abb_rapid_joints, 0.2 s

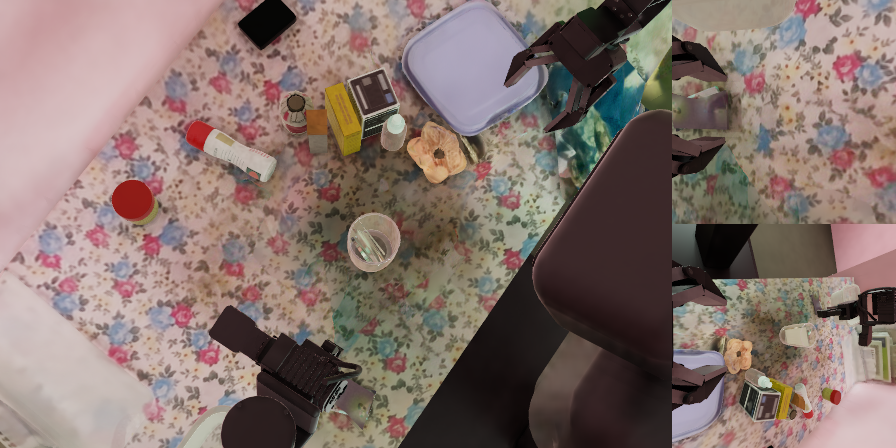R joints -34 -100 87 -130 -34 -3 20, 215 -246 185, 19 67 -72, 96 -26 0, 69. L joints -9 48 -47 -107 121 41 75, 235 195 32, -7 -1 -100, 7 -100 1, 64. Camera 205 189 1199, 12 -16 -98, -81 -59 0
T_ROB_R: MoveAbsJ [-33.8,-99.8,87.3,-130.1,-34.2,-2.9,20.2], vmax, fine, tool0;
T_ROB_R: g_MoveTo 69.5;
T_ROB_L: MoveAbsJ [-8.8,48.1,-47.2,-107.1,121.0,41.4,75.4], vmax, fine, tool0;
T_ROB_L: g_MoveTo 64.2;

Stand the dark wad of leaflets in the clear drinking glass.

T_ROB_R: g_MoveTo 69.8;
T_ROB_L: MoveAbsJ [-11.3,45.9,-48.1,-102.2,123.5,43.5,76.2], vmax, fine, tool0;
T_ROB_L: g_MoveTo 62.1;
